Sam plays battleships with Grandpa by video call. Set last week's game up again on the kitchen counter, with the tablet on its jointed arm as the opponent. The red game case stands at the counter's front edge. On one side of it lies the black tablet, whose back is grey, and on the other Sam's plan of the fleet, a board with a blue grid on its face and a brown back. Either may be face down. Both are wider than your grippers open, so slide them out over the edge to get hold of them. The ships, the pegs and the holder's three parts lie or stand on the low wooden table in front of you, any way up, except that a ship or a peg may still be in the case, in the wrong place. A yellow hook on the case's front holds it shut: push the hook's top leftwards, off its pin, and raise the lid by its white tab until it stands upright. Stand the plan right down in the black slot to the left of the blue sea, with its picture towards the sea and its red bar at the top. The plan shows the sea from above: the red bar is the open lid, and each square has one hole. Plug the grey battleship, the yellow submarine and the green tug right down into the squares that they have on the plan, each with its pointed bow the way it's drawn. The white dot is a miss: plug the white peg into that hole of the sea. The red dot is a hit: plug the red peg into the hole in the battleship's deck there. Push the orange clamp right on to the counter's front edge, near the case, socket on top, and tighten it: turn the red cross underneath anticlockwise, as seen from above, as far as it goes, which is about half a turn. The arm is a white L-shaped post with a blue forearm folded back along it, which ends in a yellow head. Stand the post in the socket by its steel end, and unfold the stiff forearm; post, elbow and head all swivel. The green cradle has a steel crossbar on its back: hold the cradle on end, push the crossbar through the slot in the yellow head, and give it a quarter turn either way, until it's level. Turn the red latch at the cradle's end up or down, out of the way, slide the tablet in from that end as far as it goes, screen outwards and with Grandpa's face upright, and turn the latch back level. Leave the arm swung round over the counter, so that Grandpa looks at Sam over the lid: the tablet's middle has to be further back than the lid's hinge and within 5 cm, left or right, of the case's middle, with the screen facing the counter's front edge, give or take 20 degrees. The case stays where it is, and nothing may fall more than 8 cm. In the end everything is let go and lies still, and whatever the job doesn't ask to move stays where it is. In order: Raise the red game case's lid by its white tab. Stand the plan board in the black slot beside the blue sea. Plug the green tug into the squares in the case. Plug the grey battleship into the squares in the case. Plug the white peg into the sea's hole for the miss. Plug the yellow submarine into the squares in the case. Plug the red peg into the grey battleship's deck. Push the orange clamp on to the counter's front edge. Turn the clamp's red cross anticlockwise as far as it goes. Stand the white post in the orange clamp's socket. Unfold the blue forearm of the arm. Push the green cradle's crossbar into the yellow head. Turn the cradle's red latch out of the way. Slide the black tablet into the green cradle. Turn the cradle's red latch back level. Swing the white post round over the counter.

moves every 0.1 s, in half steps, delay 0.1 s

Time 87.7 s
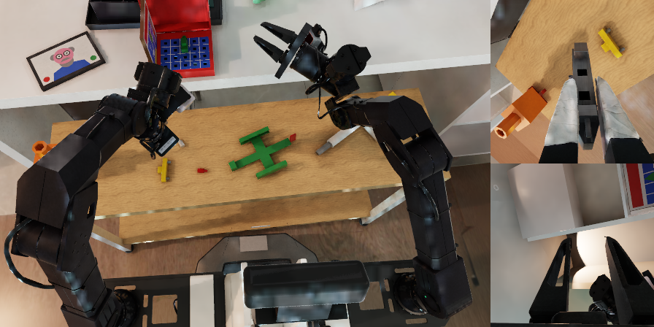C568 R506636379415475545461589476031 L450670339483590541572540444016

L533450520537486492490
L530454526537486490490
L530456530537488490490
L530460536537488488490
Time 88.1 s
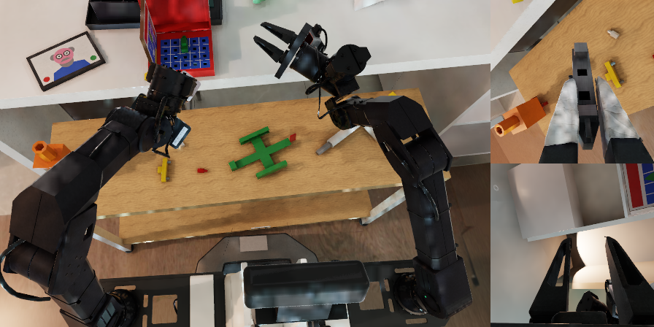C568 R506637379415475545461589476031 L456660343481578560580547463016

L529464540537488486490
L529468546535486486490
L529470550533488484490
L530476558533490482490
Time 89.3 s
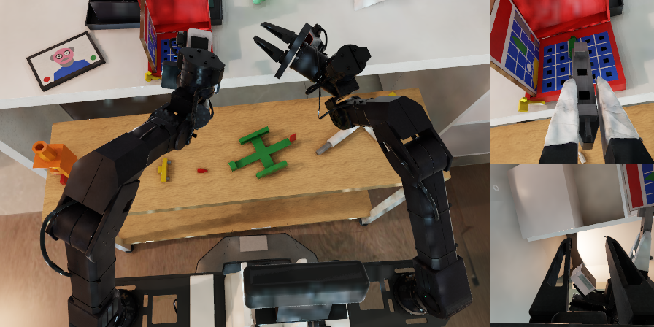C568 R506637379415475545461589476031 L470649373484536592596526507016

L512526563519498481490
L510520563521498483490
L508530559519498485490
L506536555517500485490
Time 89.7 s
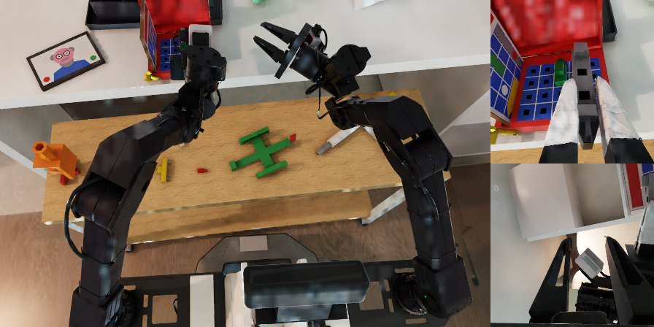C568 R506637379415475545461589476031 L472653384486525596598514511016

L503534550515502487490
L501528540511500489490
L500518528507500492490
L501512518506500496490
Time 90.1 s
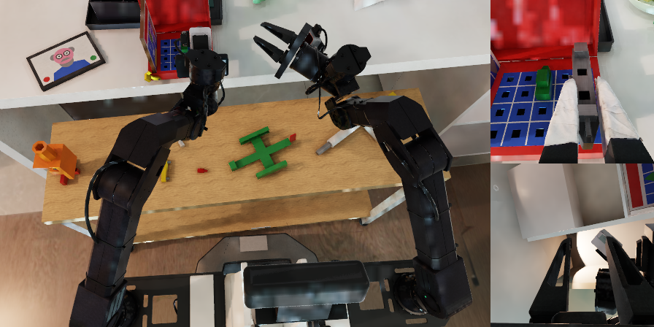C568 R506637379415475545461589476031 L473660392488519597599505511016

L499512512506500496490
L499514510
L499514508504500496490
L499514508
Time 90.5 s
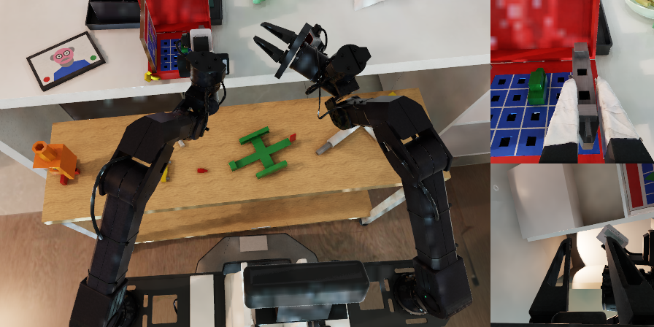C568 R506637379415475545461589476031 L473662394489516598599502511016

L499514508
L497514508502500498490
L497508508
L498502506
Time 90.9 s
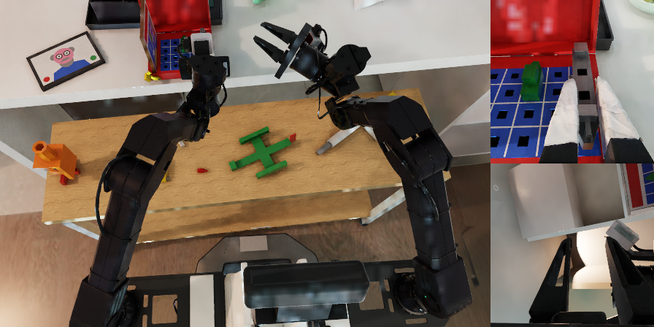C568 R506637379415475545461589476031 L473666396489515598599502511016

L500496502
L500492502
L500494502
L500494502
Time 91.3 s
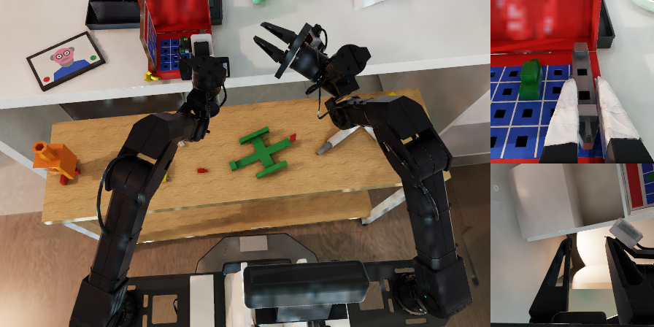C568 R506637379415475545461589476031 L473667396489515598599501511016

hold
hold
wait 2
L500506500504502498490
L500512500506502496490
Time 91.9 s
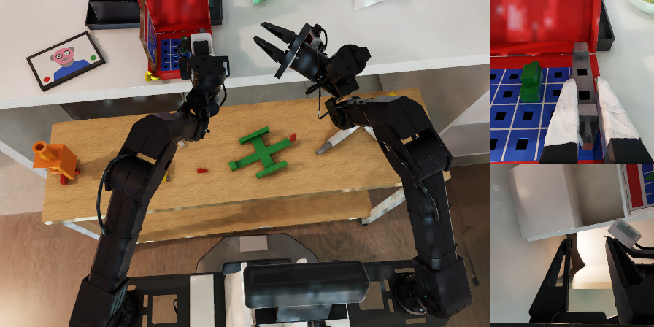C568 R506637379415475545461589476031 L473666396489514598599500511016

L498520500
L498524498
L500520498
L500512500
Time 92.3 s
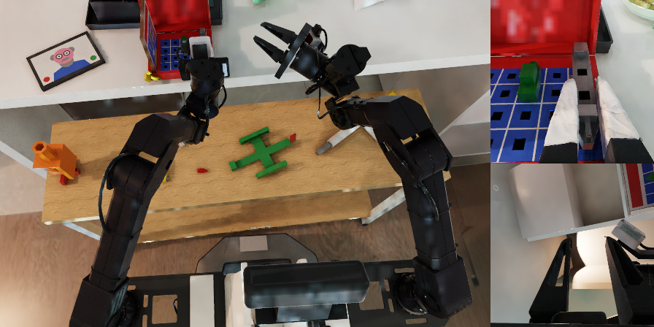C568 R506637379415475545461589476031 L473667396490511599599499510016

L500506500
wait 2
L500508500
L500512500
L500514500
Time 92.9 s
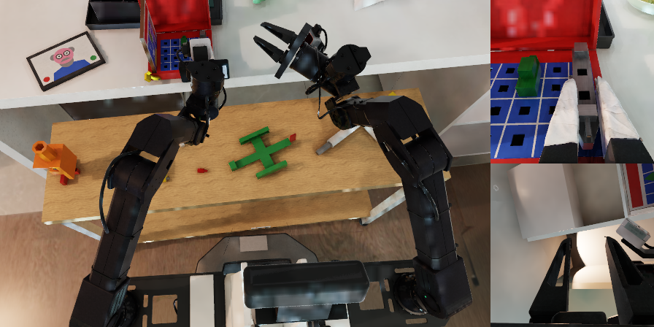C568 R506637379415475545461589476031 L473668396490512599599499510016

L500516500
L500516498498500502514
L500512498498500502508
L500506498498500502506
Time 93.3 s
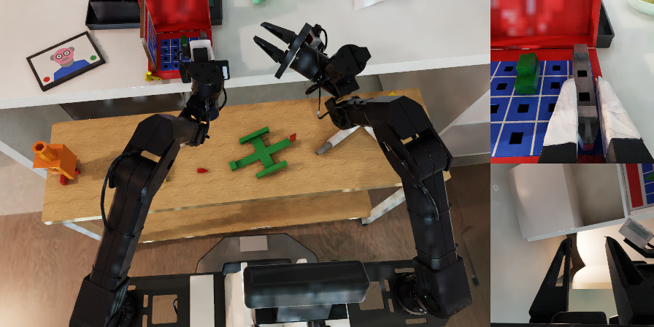C568 R506637379415475545461589476031 L473669396490511599599498510021

L500506500
L500508500
L500506498
L500506498
L500468500
L500432500
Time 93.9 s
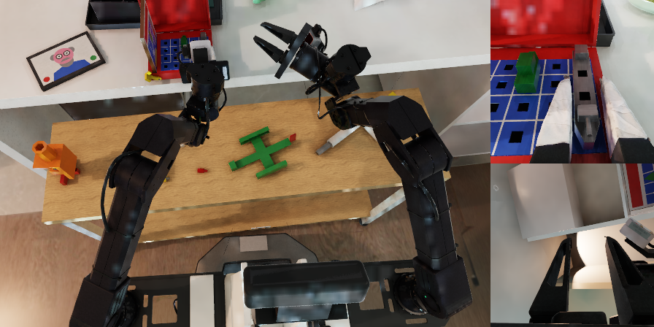C568 R506637379415475545461589476031 L473670396490512599599499510024

L500438500
L500456500506500496500
L500488500
L498508500
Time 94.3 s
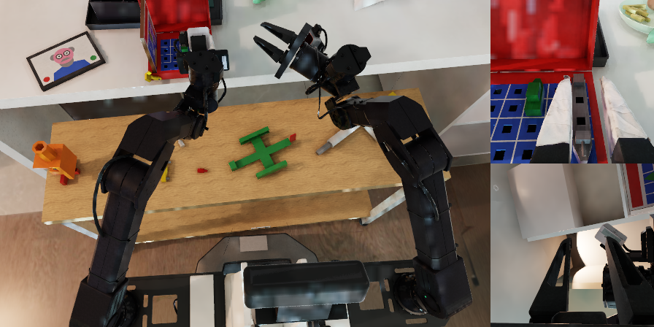C568 R506637379415475545461589476031 L473660396490510599599498510024

L498506500
hold
hold
hold
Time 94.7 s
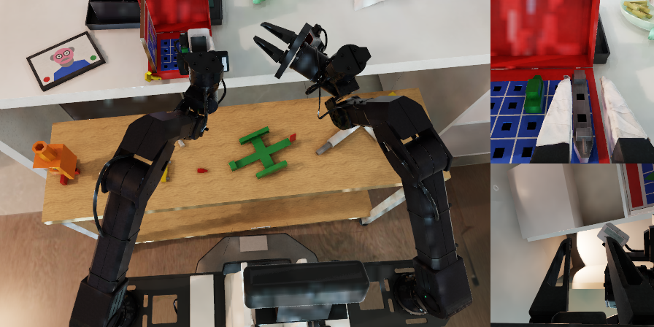C568 R506637379415475545461589476031 L473661396490511599599499510024

hold
L499486492493510512514
L497472484486520523514
L488460475486522527509
L486448473490522527500
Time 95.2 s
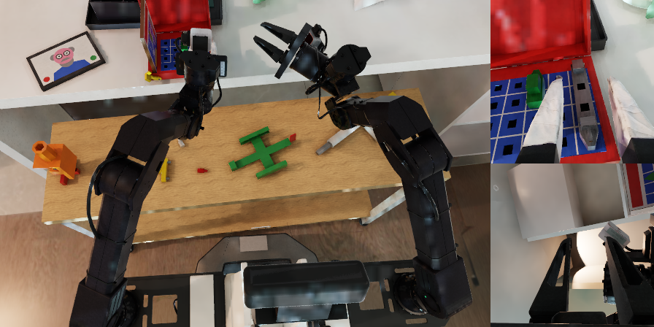C568 R506637379415475545461589476031 L473661394498519598599510500037

L486460471490522527500
L486470469488522527500
L484476467488522529500
L484478465488522529500
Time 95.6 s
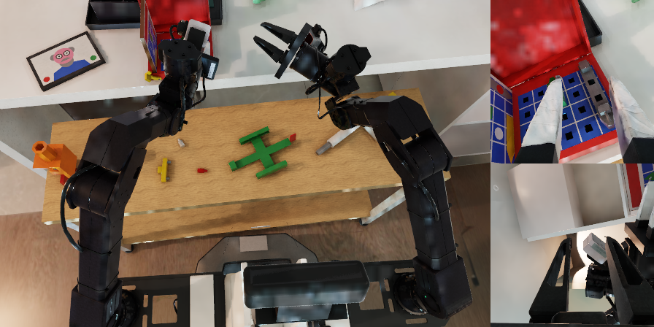C568 R506637379415475545461589476031 L471655389509527596594530482038

L484478465492522528500
L482484465492522528500
L482492465490524529500
L482494465490524529500
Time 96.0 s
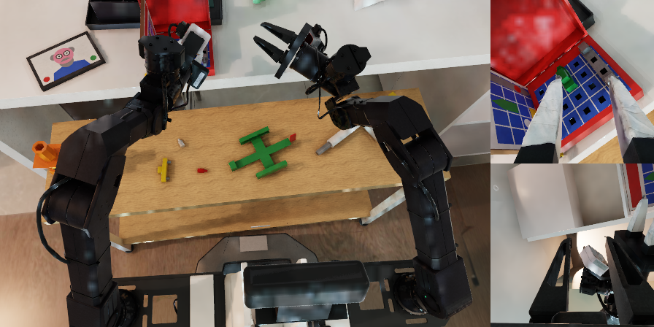C568 R506637379415475545461589476031 L469653382518537591581547465038

L482494465494524528500
L482496465494524528500
L482502465492524530500
L482504467494524530500
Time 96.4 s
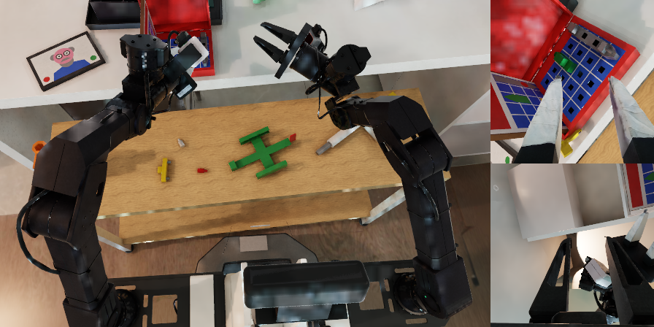C568 R506637379415475545461589476031 L466654376525547585561560448038

L484506469494524528500
L484510471494524528500
L486516471494524528500
L486518473494526528500
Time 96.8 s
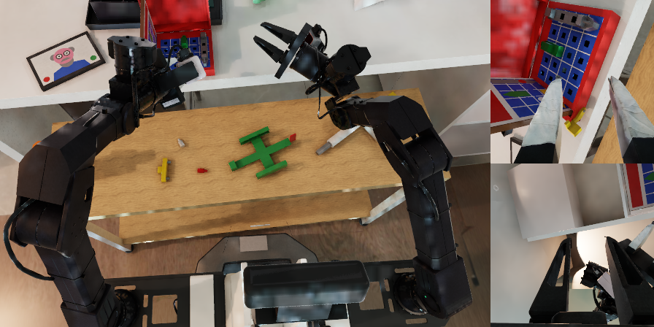C568 R506637379415475545461589476031 L463657370529557577537568436038

L488518475494526528500
L485524477494526528500
L487526481494526528500
L487530481494524528500
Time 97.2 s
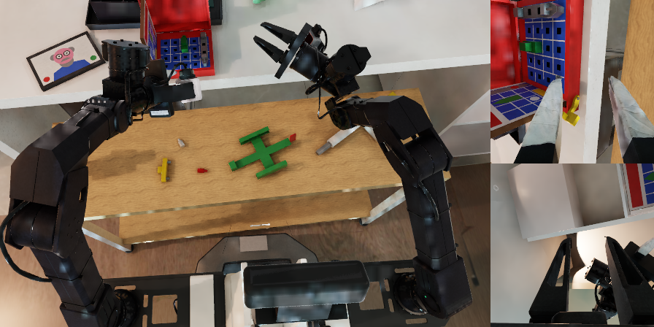C568 R506637379415475545461589476031 L461662364531566569510570429038

L491534485494526528500
L491542485490526527500
L491548487490524527500
L491550489490524527500
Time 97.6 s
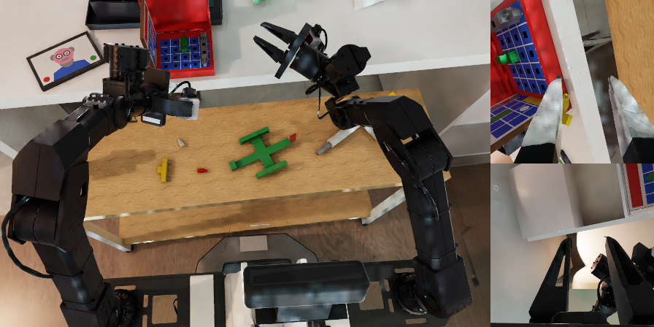C568 R506637379415475545461589476031 L459669361528575560482566427038

L493554489488526527500
L495556492488526529500
L496562494486524529500
L499564492486524529500
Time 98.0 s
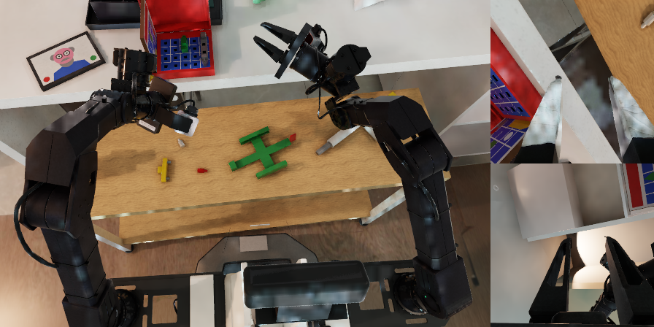C568 R506637379415475545461589476031 L457679359522584550457554428038

L501568492484524529500
L501570490484522529500
L503572492484522529500
L503574488484522531500
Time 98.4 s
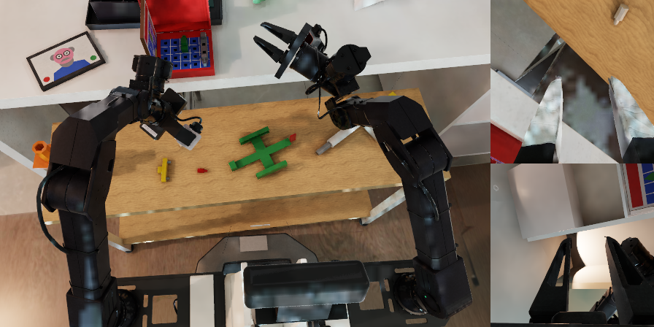C568 R506637379415475545461589476031 L456692357511592538436536432038

L503570490484520529500
L505562490486516525500
L502548494491512519500
L504528496493508512500
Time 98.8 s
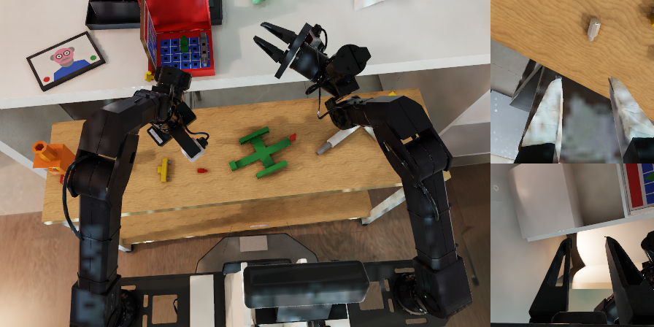C568 R506637379415475545461589476031 L456704355497596528424516438038

L502522496495506510500
L502520498497508510500
L504520496495508510500
L504520496495506508500
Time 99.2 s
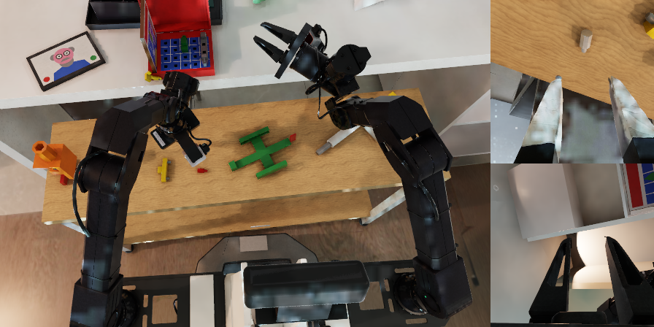C568 R506637379415475545461589476031 L456709354492596525420509441038

L502518498497506508500
L502516498497506508500
L502514498497504508500
L504514498497504508500
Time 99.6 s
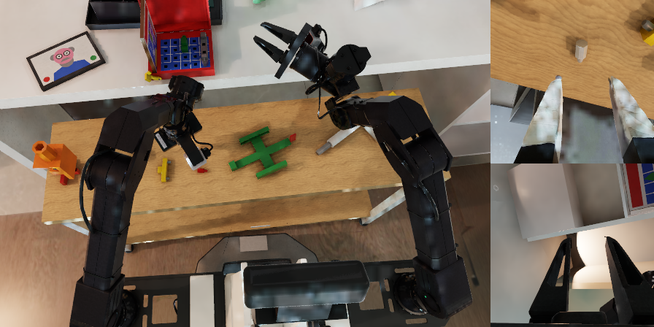C568 R506637379415475545461589476031 L456712354488596523418503443038

L504508500498504504500
L504504500
hold
hold
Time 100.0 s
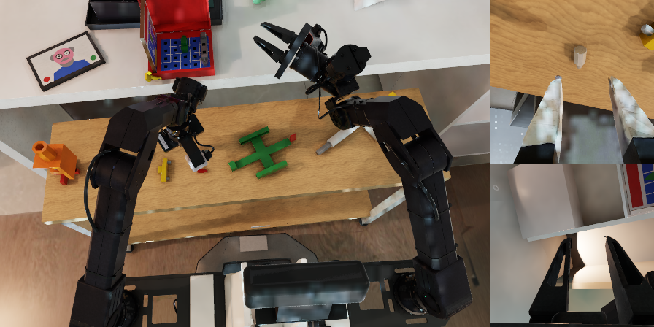C568 R506637379415475545461589476031 L456714353485596522417500444038

hold
L500516504
L497534508
L496540506
L494540502500502502500
L494532504
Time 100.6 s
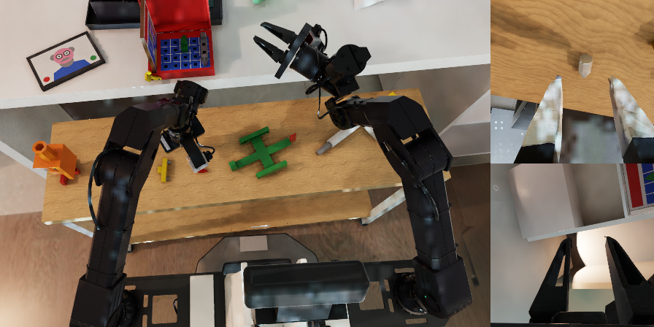C568 R506637379415475545461589476031 L456719355486596523417501445038

L494530506
L496520504500498500462
L496510500498498500462
L498502500500500500476
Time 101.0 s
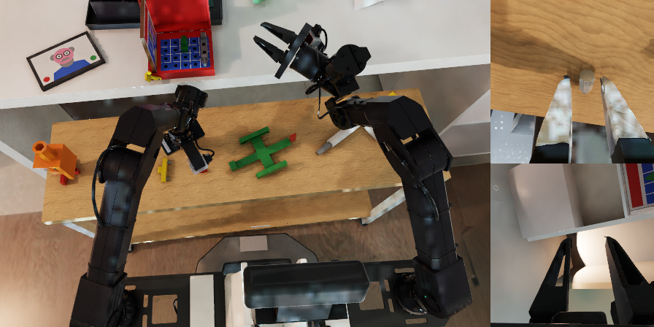C568 R506637379415475545461589476031 L456724356486596523416501445019

L498498500500500500488
L500498500500500500488
L500498500500500500488
L498488500
L498476500
L500458500
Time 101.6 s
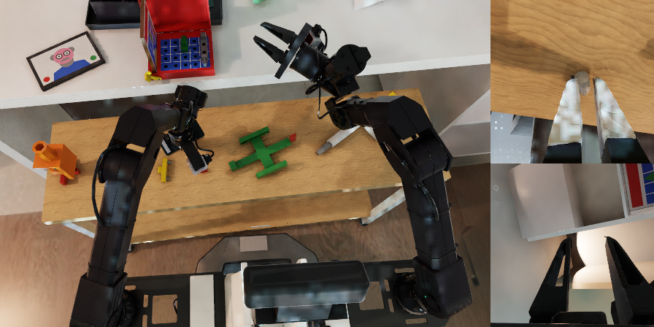C568 R506637379415475545461589476031 L455724355485596522416500445013

L502440506
L504454506
L502478506
L500494502
